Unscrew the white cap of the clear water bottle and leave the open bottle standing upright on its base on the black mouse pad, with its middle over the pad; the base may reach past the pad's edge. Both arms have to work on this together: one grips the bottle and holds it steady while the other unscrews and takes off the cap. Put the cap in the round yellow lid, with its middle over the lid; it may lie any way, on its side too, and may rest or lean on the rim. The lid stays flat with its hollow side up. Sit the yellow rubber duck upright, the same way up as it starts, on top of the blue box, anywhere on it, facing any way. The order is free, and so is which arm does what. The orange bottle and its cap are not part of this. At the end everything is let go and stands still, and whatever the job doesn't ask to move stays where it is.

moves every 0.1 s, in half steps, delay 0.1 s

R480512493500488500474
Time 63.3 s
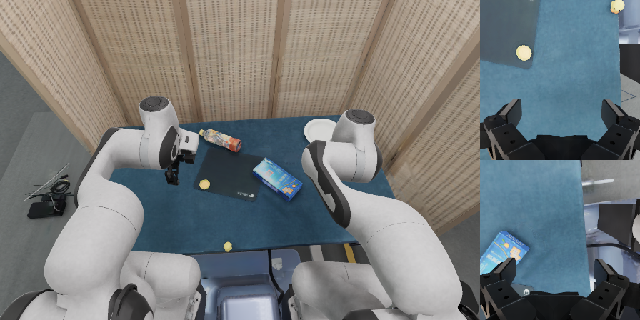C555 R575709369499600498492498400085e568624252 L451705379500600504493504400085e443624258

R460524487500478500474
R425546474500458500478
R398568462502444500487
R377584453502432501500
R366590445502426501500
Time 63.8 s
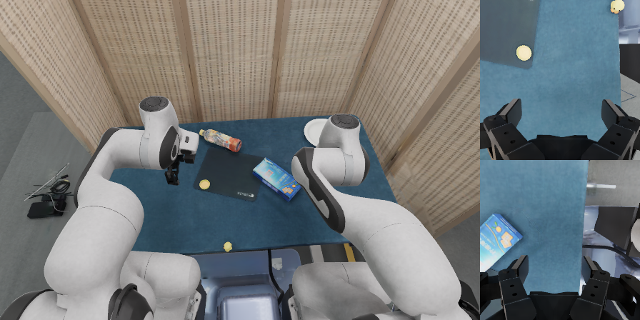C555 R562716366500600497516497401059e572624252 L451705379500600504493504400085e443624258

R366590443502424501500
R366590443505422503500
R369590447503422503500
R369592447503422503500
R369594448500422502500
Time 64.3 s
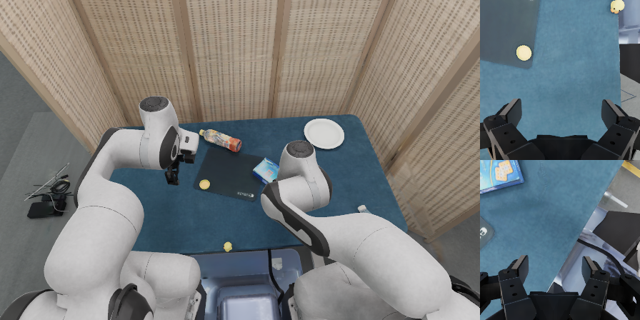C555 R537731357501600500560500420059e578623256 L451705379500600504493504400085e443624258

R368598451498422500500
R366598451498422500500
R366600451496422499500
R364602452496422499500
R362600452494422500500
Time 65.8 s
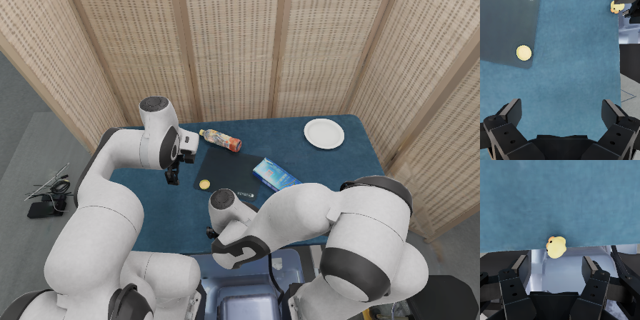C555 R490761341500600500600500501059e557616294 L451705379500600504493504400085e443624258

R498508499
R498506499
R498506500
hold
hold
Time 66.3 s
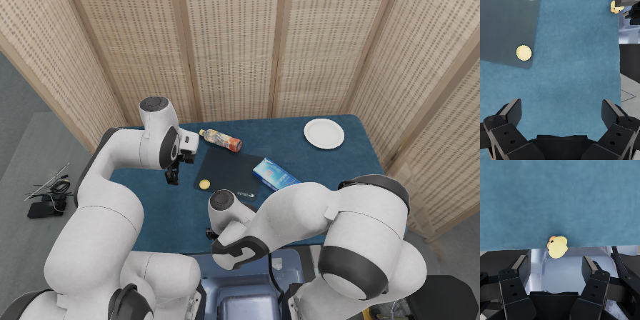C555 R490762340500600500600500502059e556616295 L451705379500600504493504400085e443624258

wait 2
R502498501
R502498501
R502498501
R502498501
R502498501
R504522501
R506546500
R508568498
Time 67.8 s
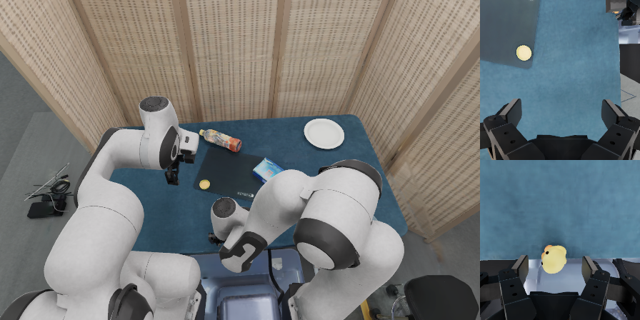C555 R492775341500600500600500505059e548620307 L451705379500600504493504400085e443624258

R494514500
R492504500
R494502500
R497502497
R497502497
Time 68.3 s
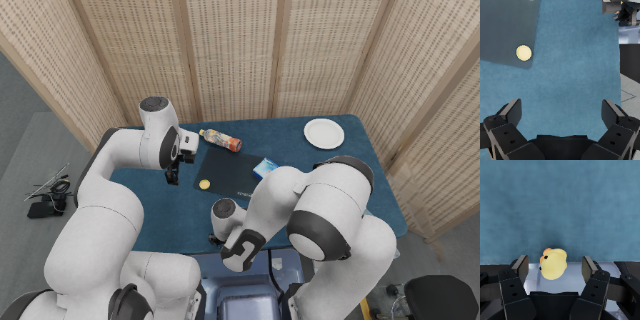C555 R491777341500600500600500503059e546621310 L451705379500600504493504400085e443624258

R499504496
R499502496
R500502498
hold
hold
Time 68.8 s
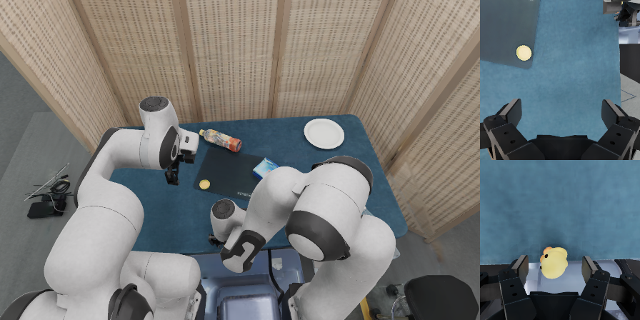C555 R491777340501600500600499502059e546621310 L451705379500600504493504400085e443624258

hold
R500500500500500502460
R500500500500500502460
R500500500500500500460
R502500500500500500460
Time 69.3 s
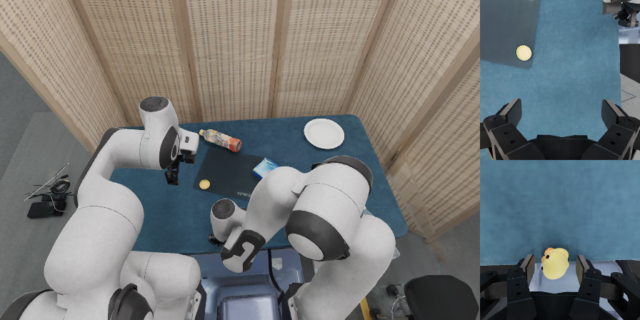C555 R491777340500600500600500502037e546621310 L451705379500600504493504400085e443624258

R502500500500500500463
R502500500500500500472
R502500500500500500481
R502500500500500500481
R502474500500500500481
R502448501
R518408516500504500490
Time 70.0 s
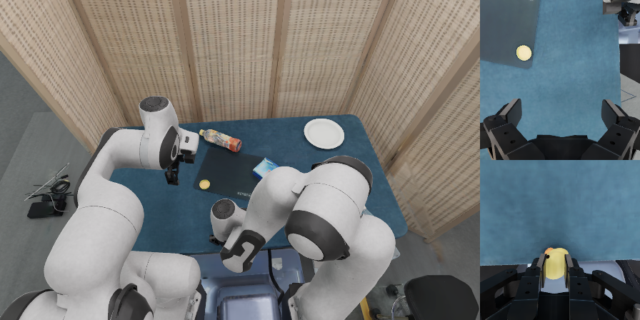C555 R490776340499600500600501501019e548620307 L451705379500600504493504400085e443624258

R539372531500506498490
R574378566501514498490
R605396589503520497490
R629432603501526498490
R643464608500528498490
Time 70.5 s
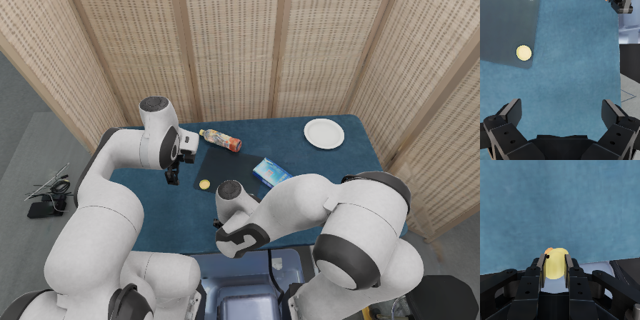C555 R499760354499600501600501491019e558616297 L451705379500600504493504400085e443624258

R640482607496530499490
R636490606496530499490
R630490607495528497490
R623490611495528497490
R618490615495528497490
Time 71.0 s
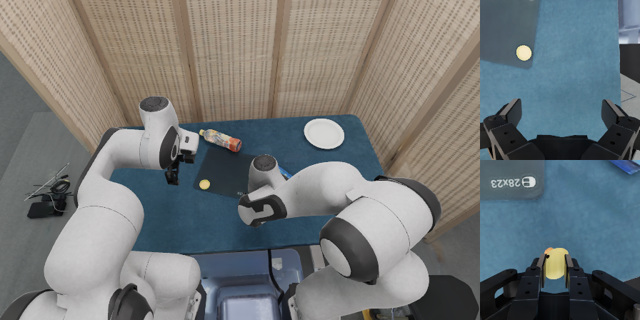C555 R525757375499600502595502469019e564616299 L451705379500600504493504400085e443624258

R617494619495528497490
R617496621493528498490
R616498623493528498490
R608508617494526500490
R600520611494524500490
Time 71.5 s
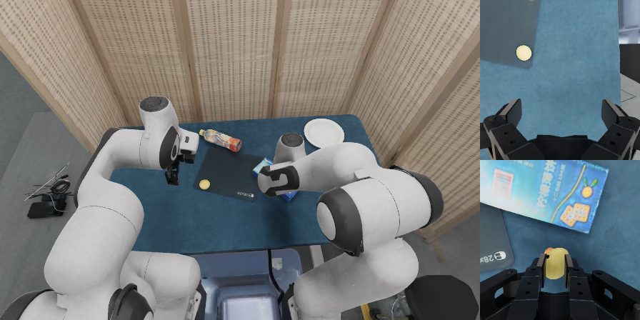C555 R547756397499600503586502449019e565618309 L451705379500600504493504400085e443624258

R570544579492516500490
R542562553492508500490
R513568528492502500490
R496564517
R491542513
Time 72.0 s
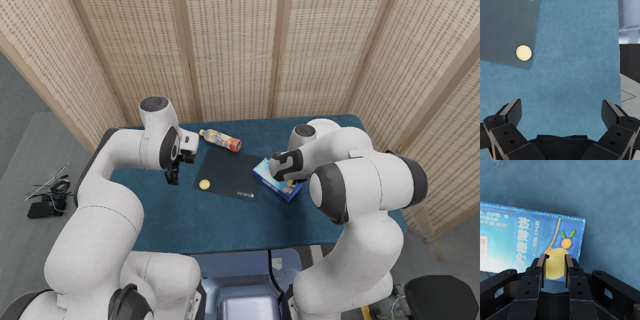C555 R558765407502600500582499443019e565622322 L451705379500600504493504400085e443624258

R490522511
R490504511
R488496511
R490496509
R490496509
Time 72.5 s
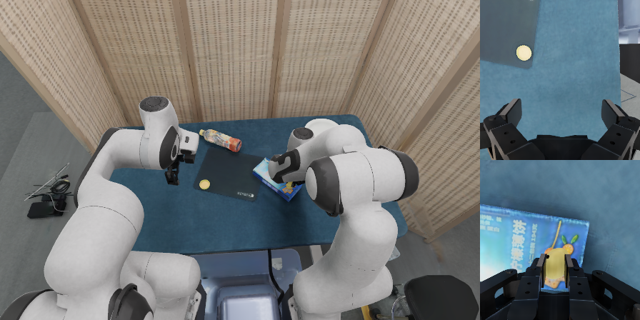C555 R558768407502600499582498443019e564624326 L451705379500600504493504400085e443624258

R491498506
R493498504
hold
hold
R504502499
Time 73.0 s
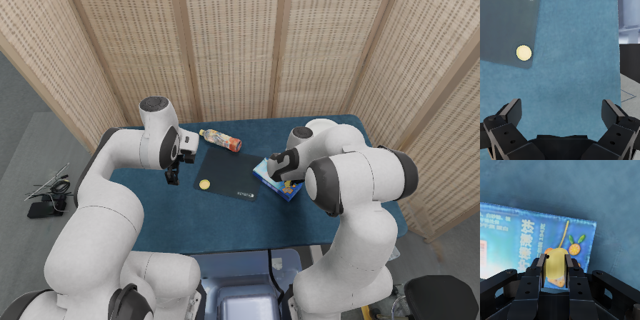C555 R556768408500600500582500443019e564624326 L451705379500600504493504400085e443624258

R503500497
hold
hold
hold
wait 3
R500498498500500500540
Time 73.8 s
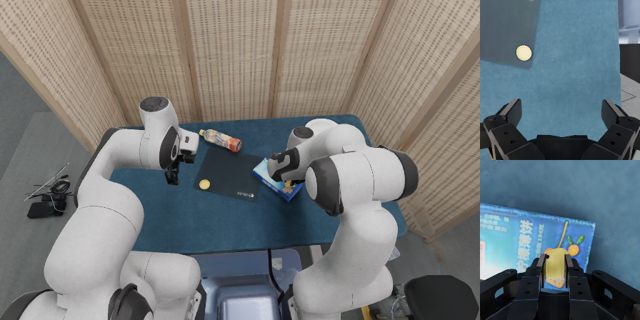C555 R557768408500600500582500443019e565624326 L451705380500600504493504400085e443624258

R500498498500500500540
R500498498500500500540
R500500498500500500540
R501472498500502500540
R503444497500502500540
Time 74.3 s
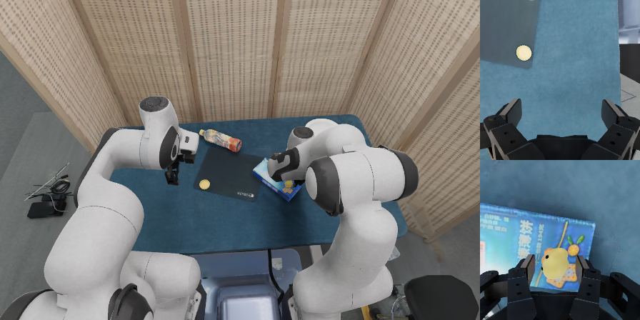C555 R557768408500600500582500443054e565623325 L451705380500600504493504400085e443624258

R530424480503524497531
R561410464507544494523
R592432442510566489514
R614458422509578487506
R620482410509586485500
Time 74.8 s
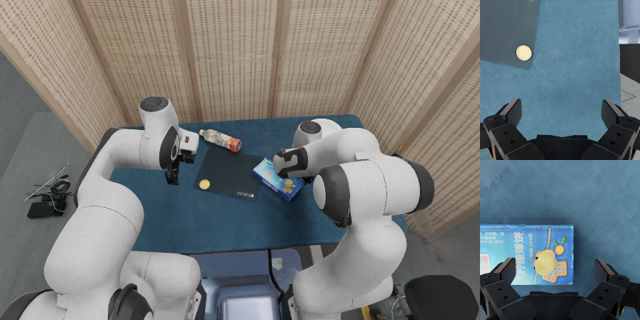C555 R567757406504600503565500424085e568620316 L451705380500600504493504400085e443624258

R617496408509588485500
R613500416510588483500
R610500421510588483500
R608500423510588483500
R609498425508590482500
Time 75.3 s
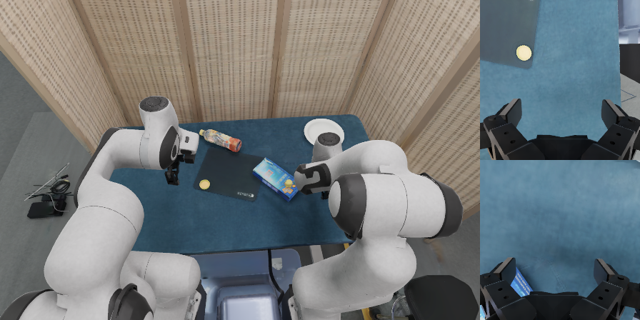C555 R589758391515599500515497401085e573617307 L451705380500600504493504400085e443624258

R608498423506590482500
R610498423501590481500
R610498423499588480500
R610498423495588481500
R613498424493588481500
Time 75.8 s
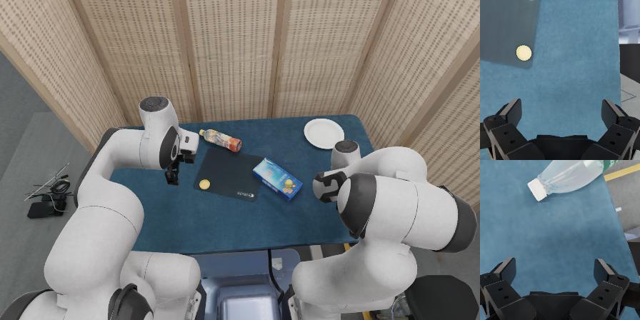C555 R610759378522597488460498408085e576617305 L451705380500600504493504400085e443624258

R614498430491588482500
R619500433489588482500
R620504437487588483500
R611508441486584485500
R602512447484578487500
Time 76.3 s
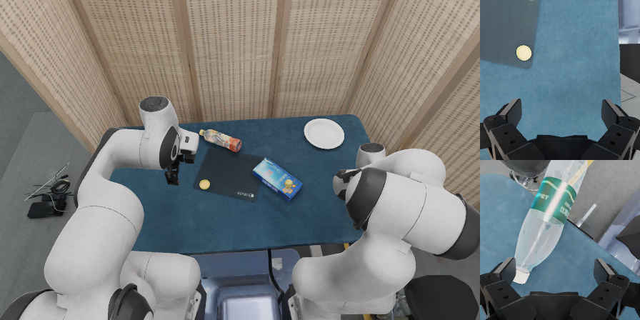C555 R630758364519594471418499443085e580617306 L451705380500600504493504400085e443624258

R579512461485562491500
R560512475488548493500
R536508489490530494500
R520506497493518496500
R508504500495510495500
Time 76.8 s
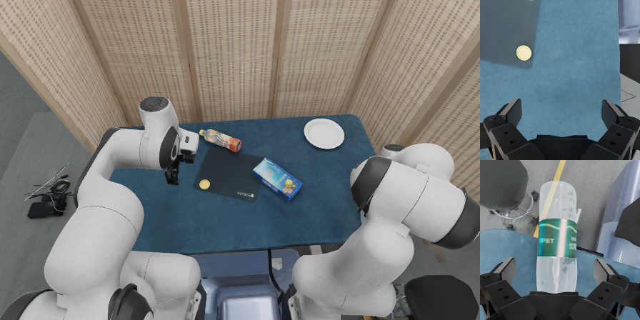C555 R641760358512591462406499467085e584619312 L451705380500600504493504400085e443624258

R504502499497508497500
R504500499497506497500
R502500500497504497500
hold
hold
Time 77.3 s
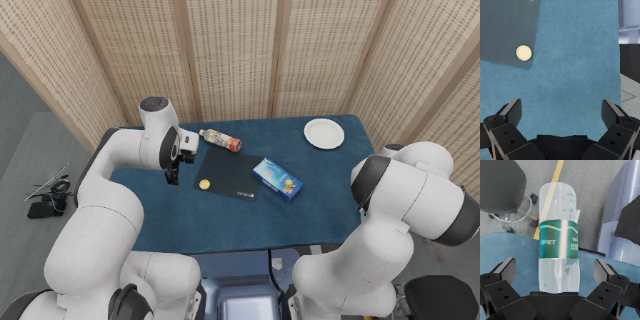C555 R641760358512591460405500469085e584620313 L451705380500600504493504400085e443624258

hold
hold
hold
hold
R503498497
